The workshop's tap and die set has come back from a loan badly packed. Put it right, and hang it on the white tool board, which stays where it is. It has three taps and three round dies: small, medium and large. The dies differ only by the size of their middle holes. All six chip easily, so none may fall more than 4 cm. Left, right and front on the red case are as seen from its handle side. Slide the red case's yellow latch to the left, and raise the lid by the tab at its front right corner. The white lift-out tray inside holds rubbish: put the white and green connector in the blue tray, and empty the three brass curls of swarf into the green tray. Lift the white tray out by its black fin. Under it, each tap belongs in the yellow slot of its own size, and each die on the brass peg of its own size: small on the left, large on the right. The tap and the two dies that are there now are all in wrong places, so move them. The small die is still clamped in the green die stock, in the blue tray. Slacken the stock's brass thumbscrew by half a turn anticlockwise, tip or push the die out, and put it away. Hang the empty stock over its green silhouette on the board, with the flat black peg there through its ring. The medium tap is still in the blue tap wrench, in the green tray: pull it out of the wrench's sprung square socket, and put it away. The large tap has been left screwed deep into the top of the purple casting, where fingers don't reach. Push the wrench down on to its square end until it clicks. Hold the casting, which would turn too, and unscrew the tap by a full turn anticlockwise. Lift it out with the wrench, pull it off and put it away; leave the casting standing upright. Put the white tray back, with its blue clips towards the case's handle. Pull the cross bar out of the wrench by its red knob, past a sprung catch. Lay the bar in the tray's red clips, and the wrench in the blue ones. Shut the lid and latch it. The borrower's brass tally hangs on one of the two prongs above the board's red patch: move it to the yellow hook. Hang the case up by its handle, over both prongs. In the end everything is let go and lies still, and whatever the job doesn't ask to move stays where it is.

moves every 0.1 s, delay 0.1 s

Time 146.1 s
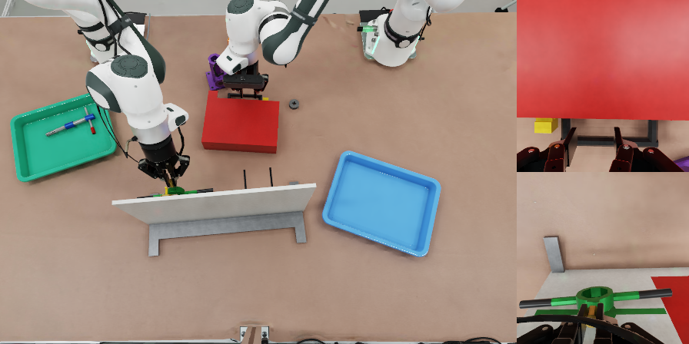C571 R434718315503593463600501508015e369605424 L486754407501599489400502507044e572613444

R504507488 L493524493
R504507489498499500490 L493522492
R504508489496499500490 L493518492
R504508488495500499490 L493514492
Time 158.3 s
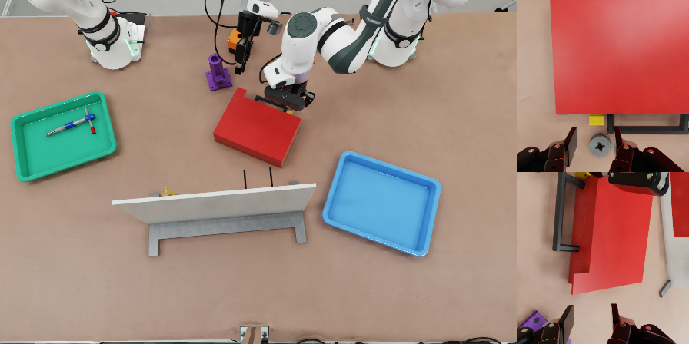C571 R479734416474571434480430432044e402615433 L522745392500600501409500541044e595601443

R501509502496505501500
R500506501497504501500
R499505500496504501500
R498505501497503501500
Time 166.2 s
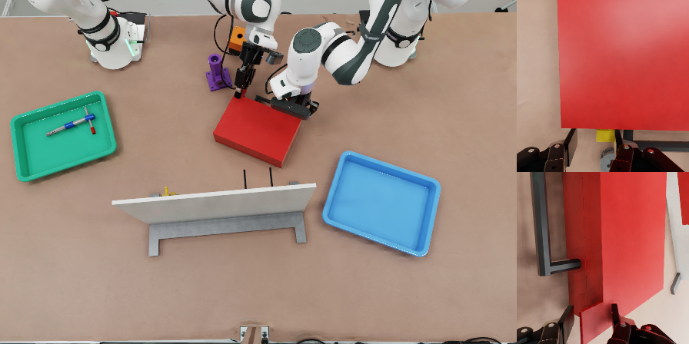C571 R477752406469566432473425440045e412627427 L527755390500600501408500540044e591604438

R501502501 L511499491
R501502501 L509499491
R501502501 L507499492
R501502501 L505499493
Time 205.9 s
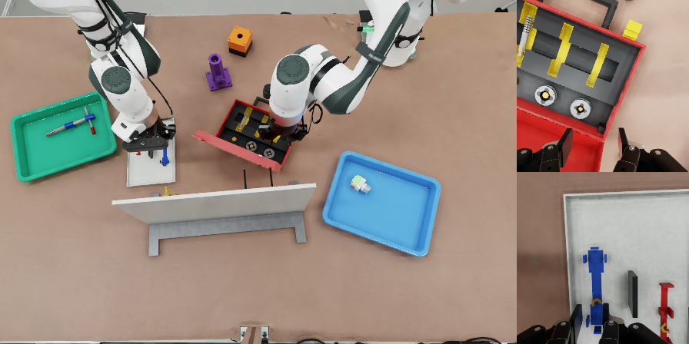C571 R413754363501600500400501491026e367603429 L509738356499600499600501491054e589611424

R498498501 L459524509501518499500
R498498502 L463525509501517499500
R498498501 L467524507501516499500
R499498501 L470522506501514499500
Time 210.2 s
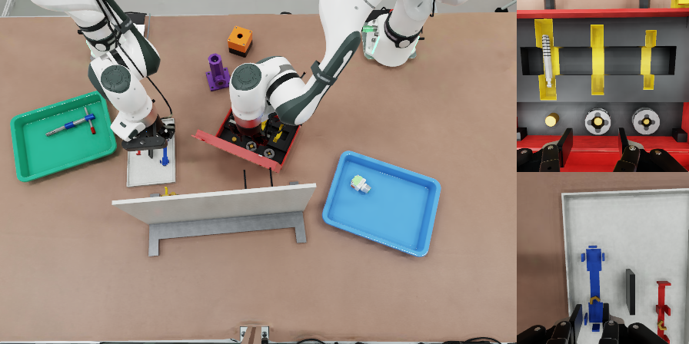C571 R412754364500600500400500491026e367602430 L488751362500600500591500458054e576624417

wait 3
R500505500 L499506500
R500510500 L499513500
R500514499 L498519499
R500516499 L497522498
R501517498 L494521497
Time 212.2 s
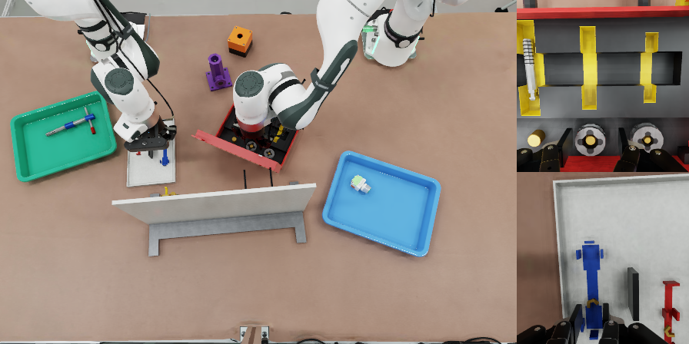C571 R412759365501600499400500491026e368604425 L491759363501600500591499458054e575627415

R502511494 L489511494
R502510494 L490511495
R503508495 L491508496
R502505496 L493505497
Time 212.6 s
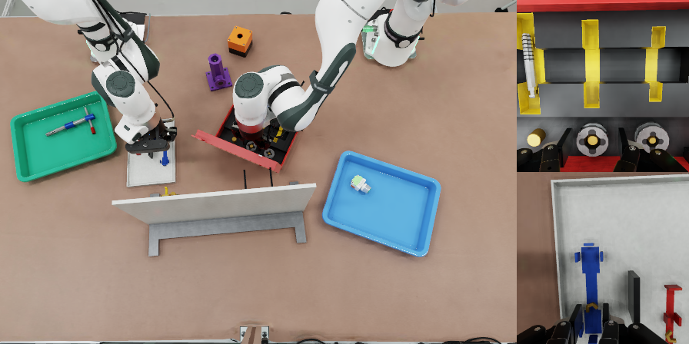C571 R412762364500600500400500491026e368605423 L489762363500600500591500458054e574628414

R501502498 L496501497
L499498498
L501497500
R499499502 L502497501
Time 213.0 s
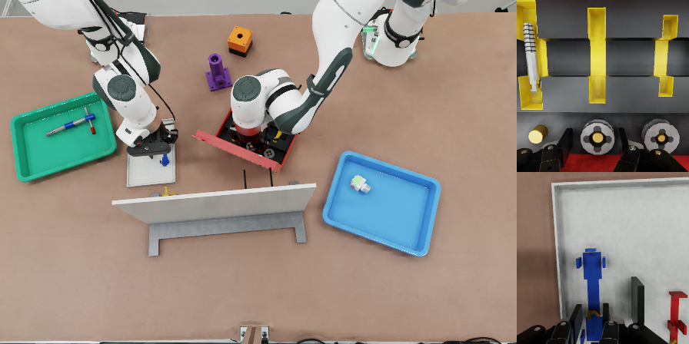C571 R413762363501600500400501491026e368606422 L487762361499600499591500459054e573630414

R499499502 L503498502
R499499502 L503498502
R499499502 L503498502
R499499502 L503498502
R499499502 L503498502
R499499502 L503498502
R499499502 L503498502
R499499502 L503498502
R499499502 L503498502
R499499502 L503498502
R499499502 L503498502
R499499502 L502498502
R499499502 L502498501
R499499502 L502498501
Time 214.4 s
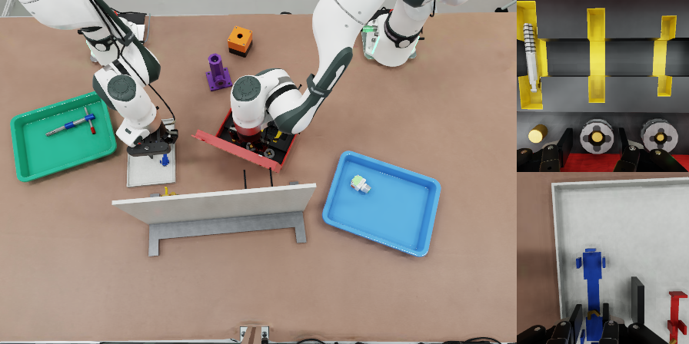C571 R413762363501600500400501491026e368606422 L488762362500600500591500458054e573630414

R499499502501500500473 L501499501500500500460
R499499502501500500473 L501500501500500500460
R499499502501500500474 L500500500500500500460
R497500501501500501487 L500501500500500500465
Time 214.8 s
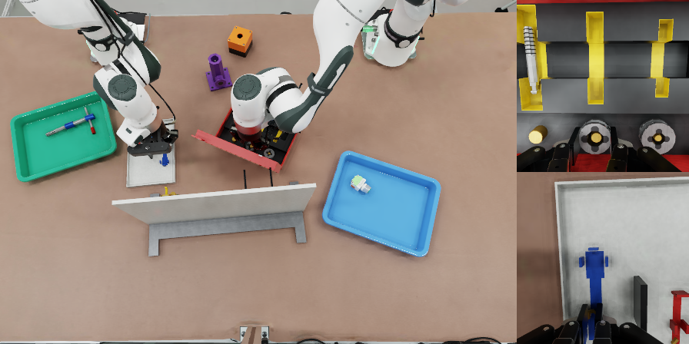C571 R413762363501600500400501490013e369606422 L488762362500600499591500458036e573629414

R497500501500500501487 L499501500500499500465
R497500501500500501487 L499501499500499500465
R497500501
R497500501
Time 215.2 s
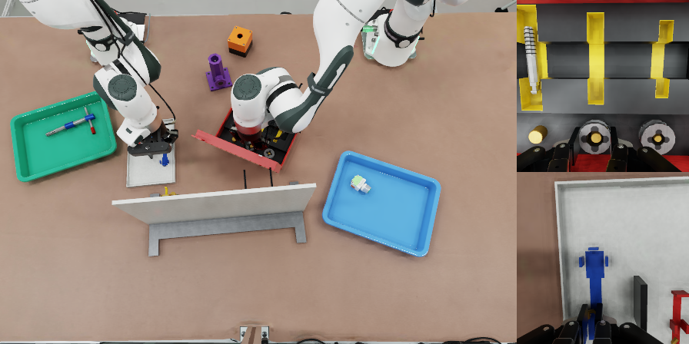C571 R413762363501600500400501490013e369606422 L488762362500600499591500459036e573629414

R497500501
R497500501
R497500501
R497500501
R497500501
R497500501
R497500501
R497500501
R497500501
R497500501
R497491501 L499496500
R497482501 L500492500
R498472500 L500488500
R501463498 L500484500
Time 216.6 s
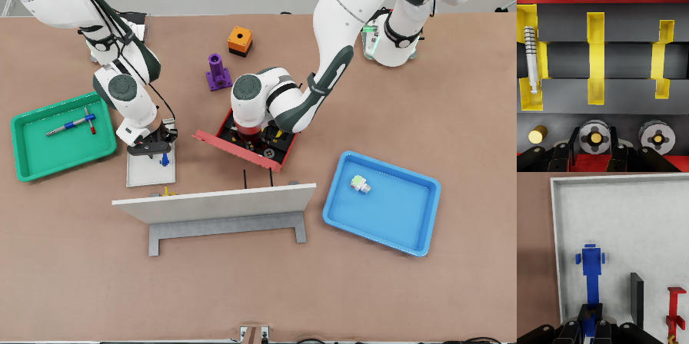C571 R412761365499600501400499491013e368605424 L488762362500600499591500459036e574629414

R492455497 L501480501
R482451497 L501479501
R480460497498499498490 L501482502
R470471498498499499490 L500480503
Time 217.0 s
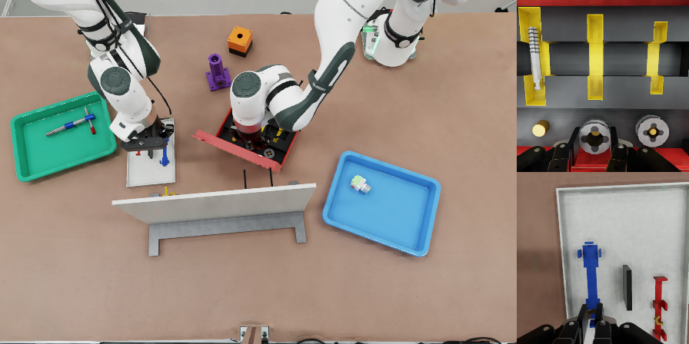C571 R409751364499600502400499492013e367601432 L488758361500600499591499459036e574627415

R463482499498498499490 L500478505
R457489500498498498490 L500475505
R453493499498498498490 L496468509
R451493497497499498490 L492462512
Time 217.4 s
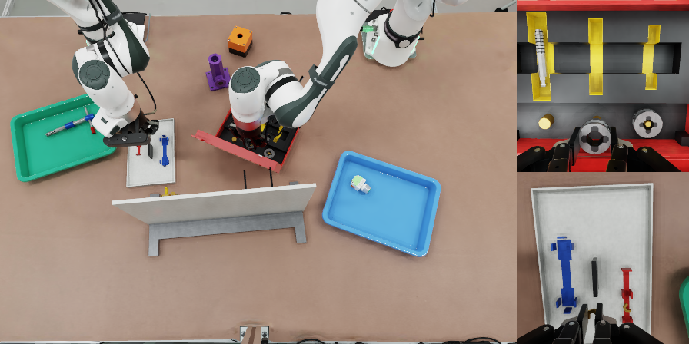C571 R397748366499600503400499491013e365599439 L488753361501600498591498459036e575625417

R452493495496499498490 L489457515
R468492493496499498490 L491467513
R468494493496499498490 L488467515
R466495493496498498490 L485468517503500502490
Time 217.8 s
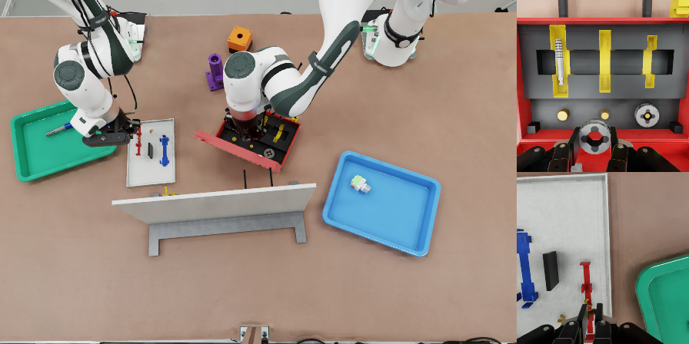C571 R384749367499600504400499492013e363598442 L485743364501600497591498459036e577621419

R459496493496498498490 L481464520503500502490
R453498493496499498490 L479485521503500502490
R451499493495499498490 L479507520503499501490
R451499493495499499490 L480529519503499501490
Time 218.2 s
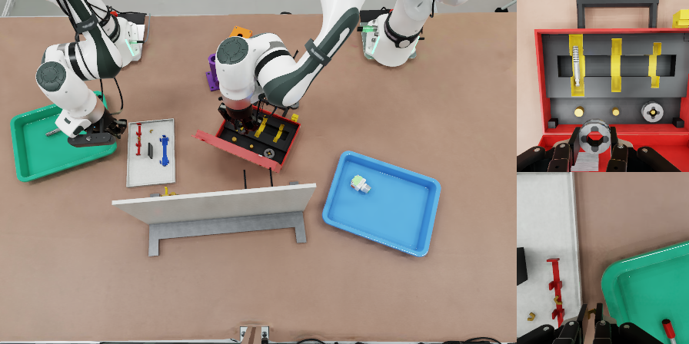C571 R371751368499600504400499491013e361597442 L481737368501600497591498458036e576620421

R452501493495499499490 L482537515503499501490
R453502493496499499490 L481540509
R452503493496498499490 L480537503
R452506492496498499490 L481528497500500503490
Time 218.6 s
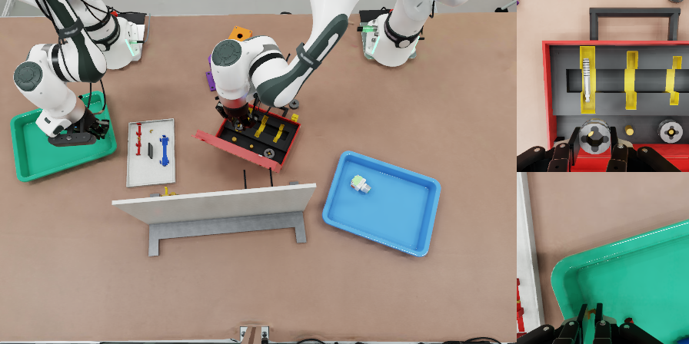C571 R357752369500600503400500492013e358597442 L479747374502600500591498459036e573623421

R453509491496498499490 L483520494499500503490
R457512491497498499490 L485513492499500503490
R466512490497498500490 L487508492499500503490
R473515489497498500490 L487508492
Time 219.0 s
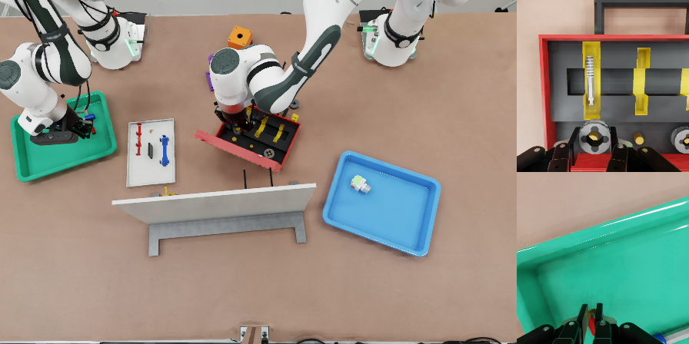C571 R344754370500600502400500492013e355598441 L477752374502600501591498459036e571627419

R478516488498498500490 L487509492
R480516487498497500490 L487510492
R480515487498497500490 L487510493
R482512485498497500490 L487509493
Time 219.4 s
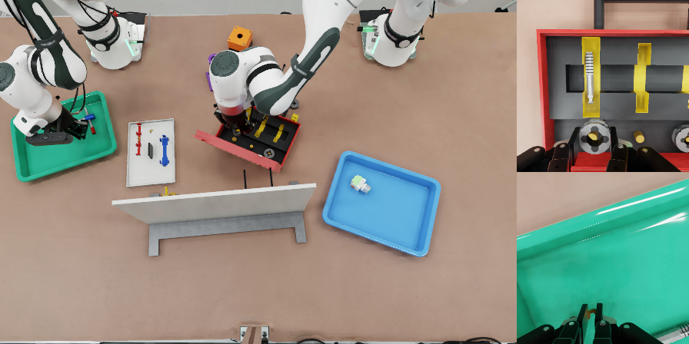C571 R340758371501600502400501493013e353599437 L477753373502600500591498459036e570628418

R485508484497497500490 L487510493
R489506483497497501490 L487511492
R491504483497497501490 L487511492
R492503484498497501490 L487511491
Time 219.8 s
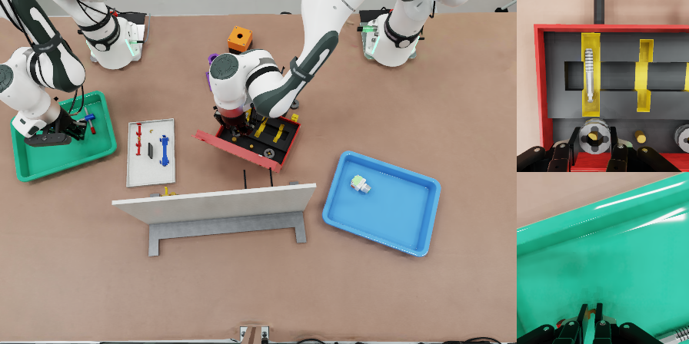C571 R339759371501600502400501492013e352599435 L477754372502600500591498459036e570629418

R492503484498498500490 L486511491
R492503484498498500490 L486510491
R492503486 L487508492
R494503491 L487507494
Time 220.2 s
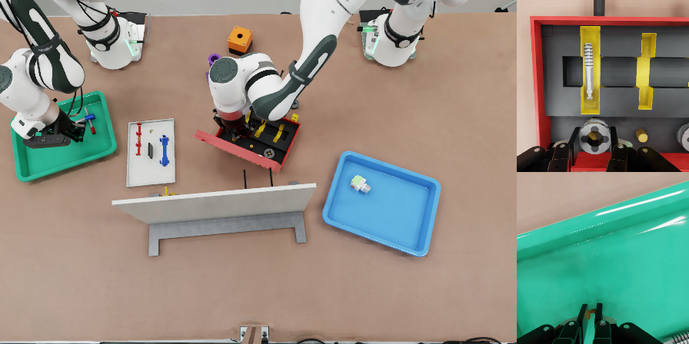C571 R338759368500600501400500491013e351600434 L476756370502600500592498460036e569631417

R497503496 L488505495
L489505496
L489504496
R501498501 L490504496
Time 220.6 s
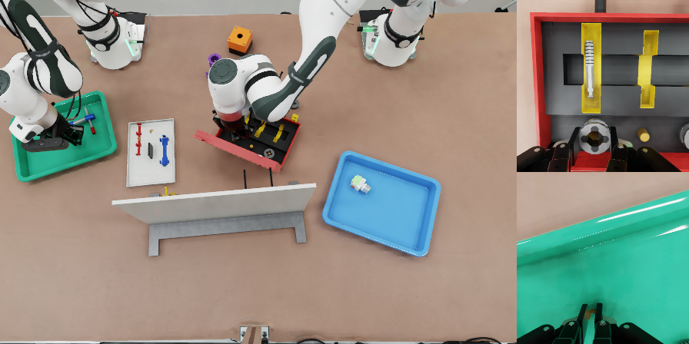C571 R336761367501600501400501490013e350601432 L475756370501600500592499460036e569632417

R501497501 L491504496
R501497501 L494504497
R501497501 L496503498
R501497501 L499501499
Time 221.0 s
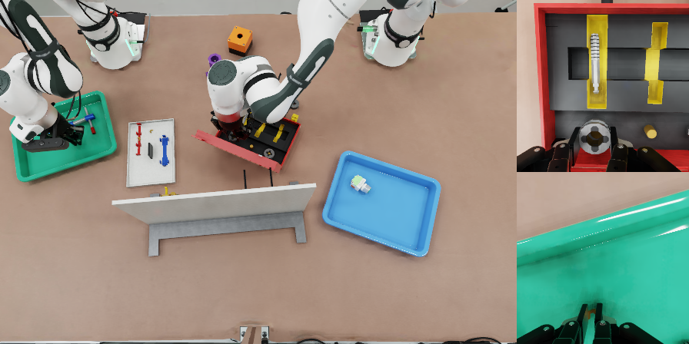C571 R336761367501600501400501490013e350601432 L473758369500600500591500460036e568633416

R501497501
R501497501 L501498500
R501497501 L501498500
R501497501 L501498501
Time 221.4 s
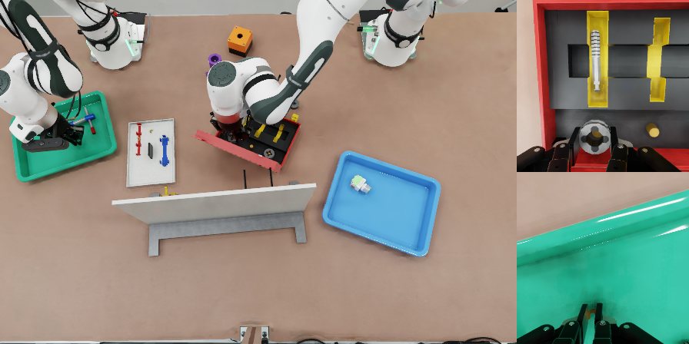C571 R336760367501600500400501490013e350601432 L473758369499600500591500459036e568633416

R501497501 L502498501
R501497501 L502499501
R501497501 L502499501
R501498502 L502499501
R501499502 L502499501
R502500503 L502499501
R501500503 L502499501
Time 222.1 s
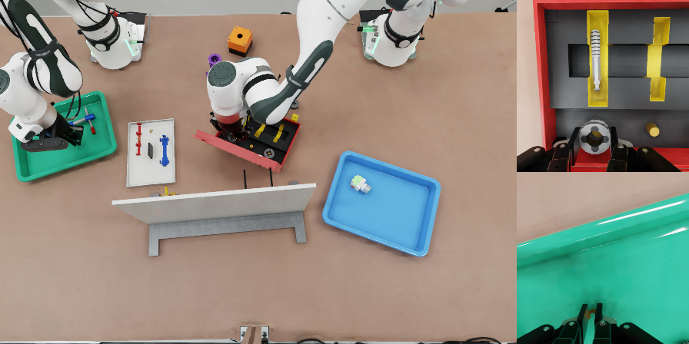C571 R336760367500600500400500490013e350601432 L473758369499600500591500459036e568633416

R501500503 L502499501
L502499501
L502499501
L502499501
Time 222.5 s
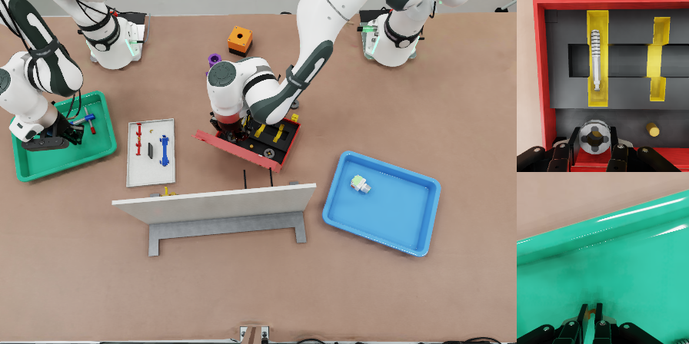C571 R337760367500600500400500490013e350601433 L473758369499600500591500459036e568633416

L502499501
L502499501
R500500500500500500514 L503499502
R500500500500500500513 L505500503
R500500500500500500513 L505499503
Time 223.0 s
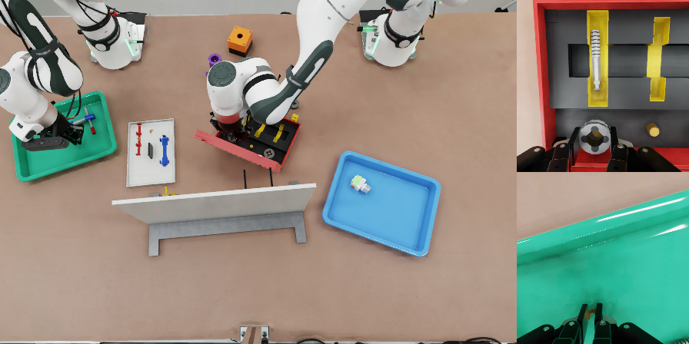C571 R337760367500600500400500490019e350600433 L473758369500600500591500459036e568633416

R500500500500500500506 L504499502
R503487500 L503498501
R506474500 L502498501
R520470501 L502498501
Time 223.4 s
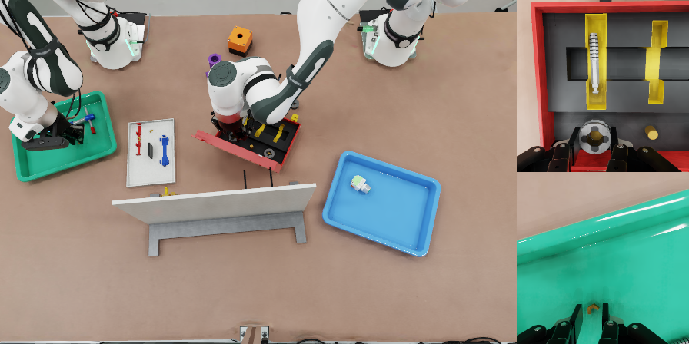C571 R337757368500600501401501489026e352599436 L474758370500600500591500459036e568633416

R533470501 L502498501
R545475503 L501498500
R538485504
R539491504
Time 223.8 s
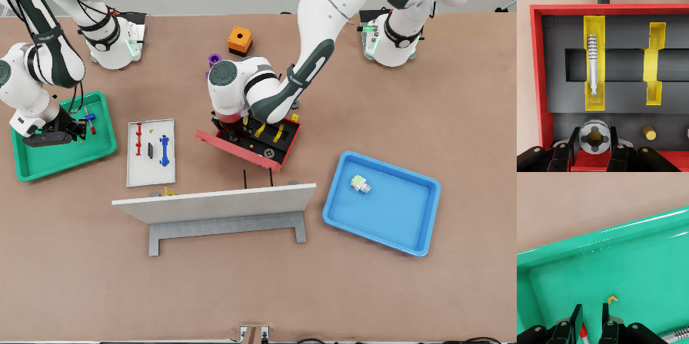C571 R346750368500600501401500488026e356597443 L474758370500600500591500459036e568632416

R540495503
R546497502
R538498501
R540498501
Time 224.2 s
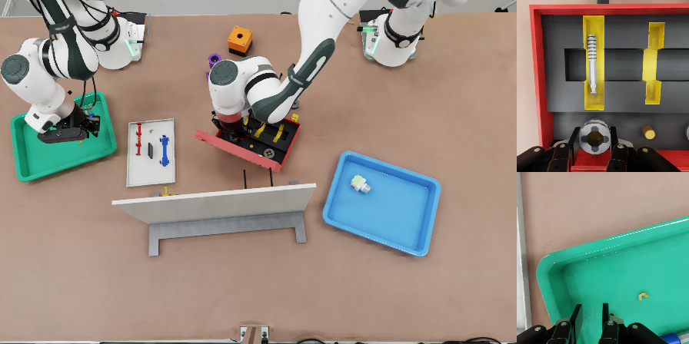C571 R358749369500600501401500488026e359597447 L474757370500600500591500459036e568632416

R542499501
R547499501
R539499501
R540500500
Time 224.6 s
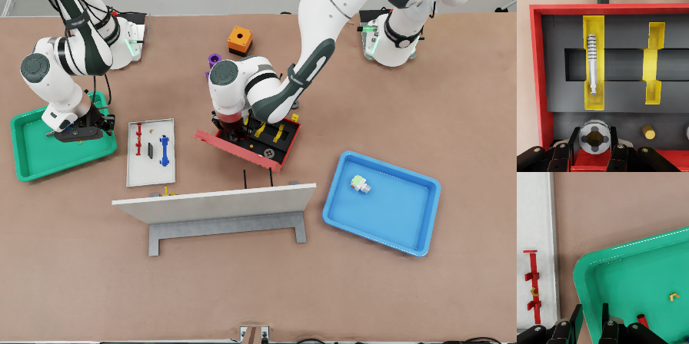C571 R369749370500600501401500488026e361596447 L474757370500600500591500459036e568632416

R538502499
R538502498
R537503497
R531503495
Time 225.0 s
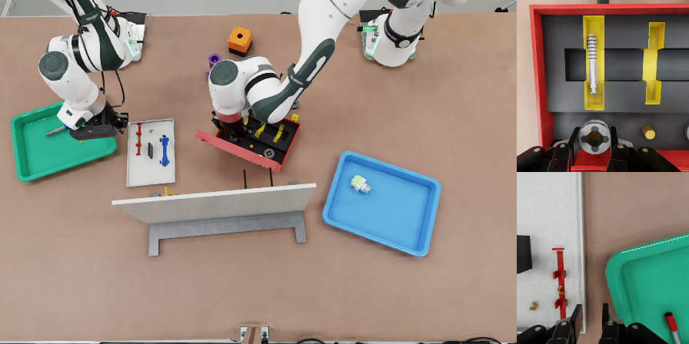C571 R378749372499600501401499489026e363597448 L474757370500600500591500459036e568632416

R526506493
R523508492
R521510491
R520512491
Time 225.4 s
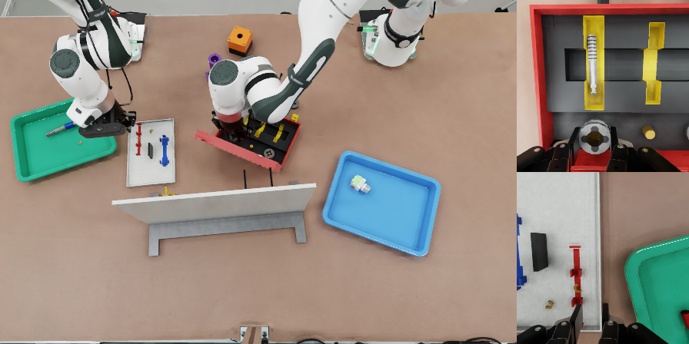C571 R383749373499600500401499489026e364597448 L474757370500600500591500459036e568632416

R520514491
R519515491
R520516491
R518515490
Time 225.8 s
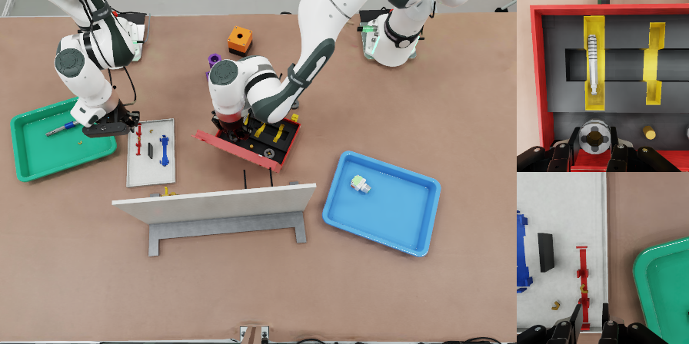C571 R385751373499600500401499490026e364597447 L474757370500600500591500459036e568632416

R516513490
R515512489
R513511489
R513510489
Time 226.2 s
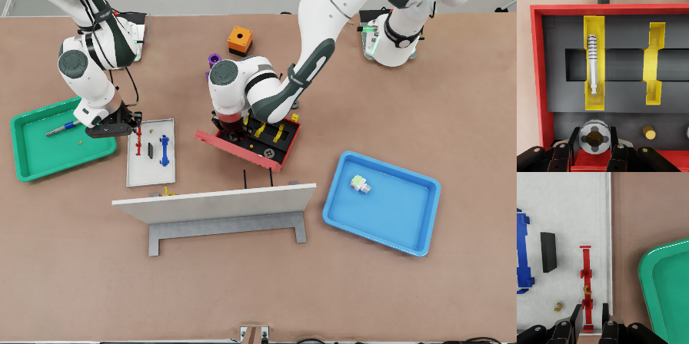C571 R386751373499600500401499490026e364597445 L474757370500600500591500459036e568632416

R513510490
R511510492
R507510497
R503509500
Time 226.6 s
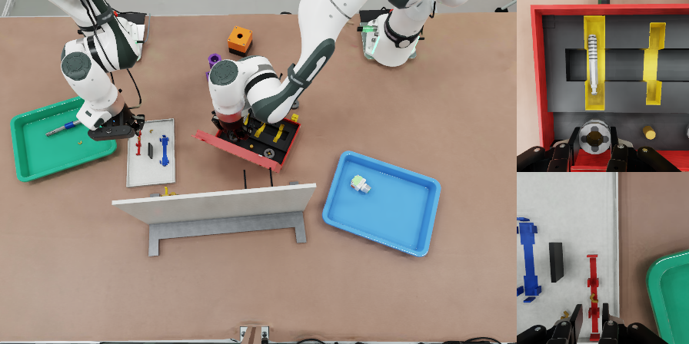C571 R389752370500600499401500490026e364598442 L474757370500600500591500459036e568632416

R499506501
R497502501
R497498501
R498496501
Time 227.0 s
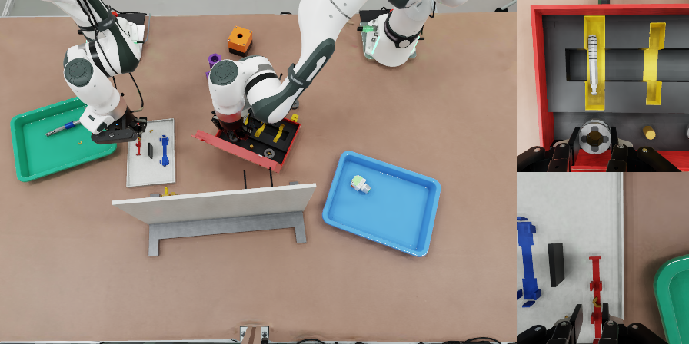C571 R389755370501600501400501490026e364599439 L474757370500600500591500459036e568632416

R499496501
R499496501
R498496501
R498496501
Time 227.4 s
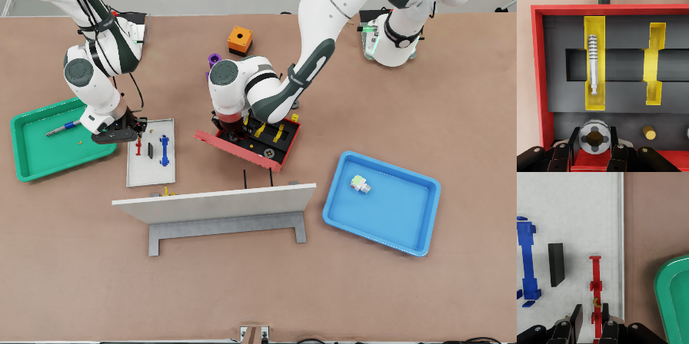C571 R389754370501600500400501490026e364599439 L474757370500600500591500459036e568632416

R498496501
R498496501
R498496501
R498497502
R498498503
R498500504
R498501504
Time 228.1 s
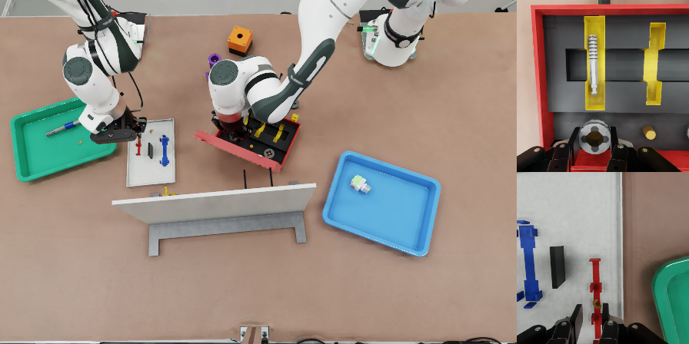C571 R389754370501600500400501490026e364598440 L474757370500600500591500459036e568632416

R499501504
R500500502
hold
hold
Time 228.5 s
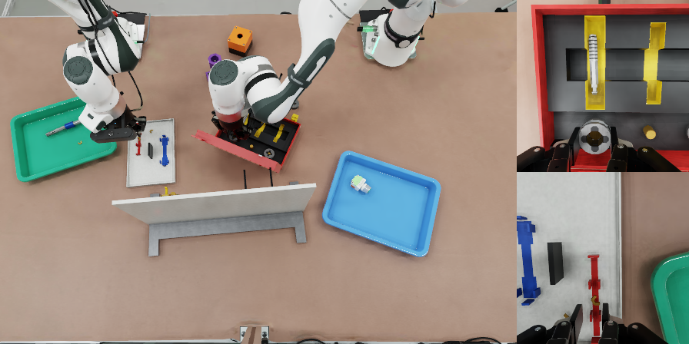C571 R389754371500600500400500490026e364598440 L474757370499600500591500459036e568632416

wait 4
R500505499 L499501500500501499490
R500510499 L499502500
R500514499 L499502500
R500519498
R501518497
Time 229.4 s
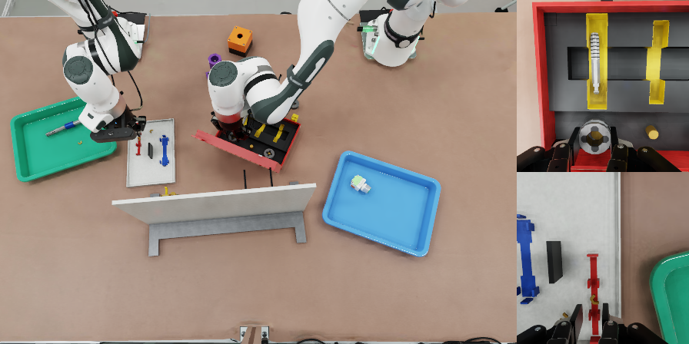C571 R388754371499600500401499489026e364598440 L473758370499600500591501459036e568633416

R503521497
R504522497 L502500500
R505521497
R505520497 L502501500
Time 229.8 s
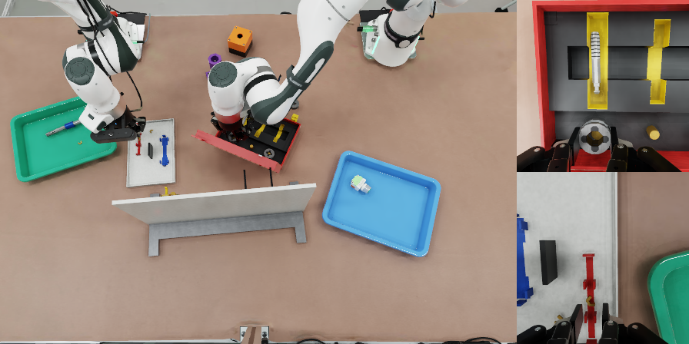C571 R387756371499600500401499489026e364599438 L473758370500600500591501459036e568633416

R505519496
R505519496
R505519495 L501501499
R506517495 L501502499500505500490
